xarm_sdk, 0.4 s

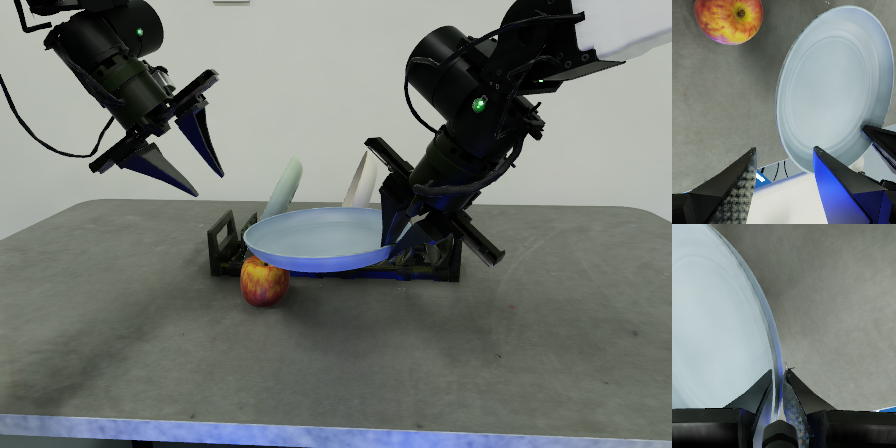R 235 -67 141, 32 45 -84, -49 -68 -55, 5. L 270 143 205, 9 -58 -81, 11 -80 59, 35. Camera -224 -51 326, 94 8 -32, 9 -100 0
right.set_servo_cartesian([234.8, -66.8, 141.1, -146.8, 0.3, -35.9])
right.set_gripper_position(51)
left.set_servo_cartesian([269.7, 142.9, 205.4, 143.9, -0.4, 7.9])
left.set_gripper_position(339)

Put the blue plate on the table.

right.set_servo_cartesian([235.4, -65.9, 142.4, -146.5, 0.4, -35.8])
right.set_gripper_position(0)
left.set_servo_cartesian([271.9, 134.2, 188.7, 143.0, 0.6, 7.3])
left.set_gripper_position(326)
